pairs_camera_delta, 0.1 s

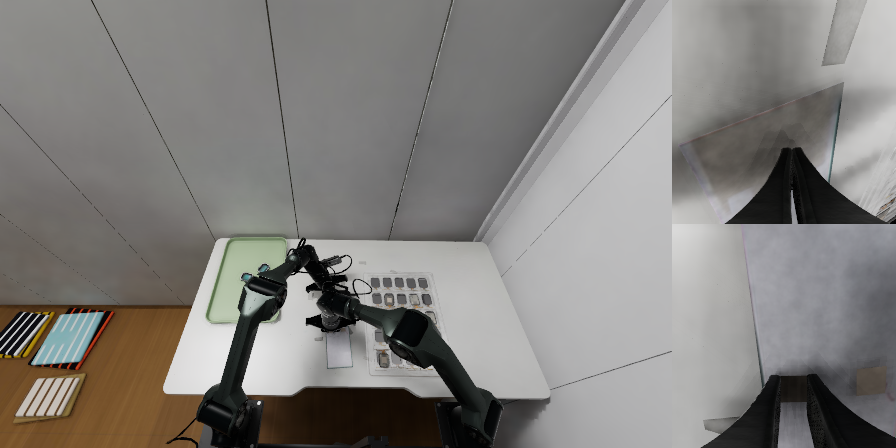R -19 366 954, -2 65 76, 100 1 2, 15. L -3 271 1033, 45 75 48, 89 -33 -32, 0. Camera 977, 1 -65 -76

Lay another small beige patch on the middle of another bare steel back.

R: position x=+9 y=-18 z=-11 rotation rx=-0.5 ry=+0.4 rz=-0.4 grip=-5 | L: position x=-6 y=+11 z=+7 rotation rx=-1.0 ry=-1.1 rz=+0.9
